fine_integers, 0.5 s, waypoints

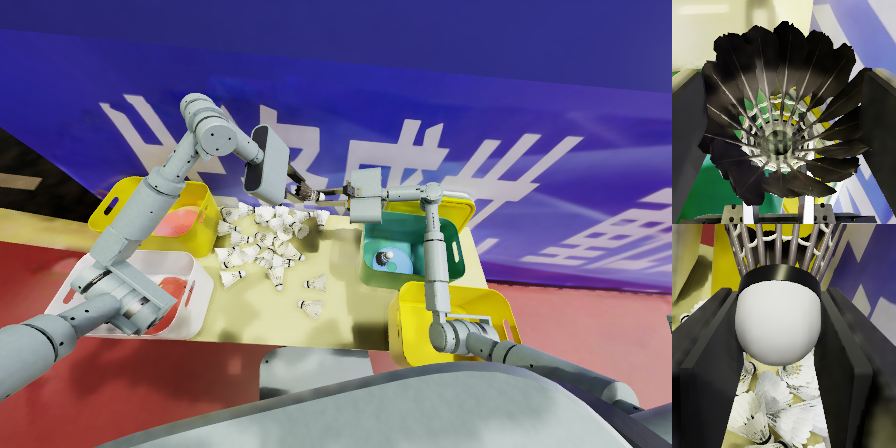R 586 -81 319, 28 92 -28, 94 -20 28, 26. L 591 -16 359, 18 -44 -88, 94 -20 29, 54. Base. Head -11 58. Camera 170 -13 850, 51 -15 -85, -18 -98 6
58617,-8050,31903,-15146,-15159,-14248,2562,59054,-1611,35938,21178,16048,-1782,5399,0,0,0,-1930,10123

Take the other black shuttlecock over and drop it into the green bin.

58592,-8041,31880,-15147,-15164,-14259,2332,59052,-1612,35940,21177,16044,-1790,6822,0,0,-2,-1921,10106
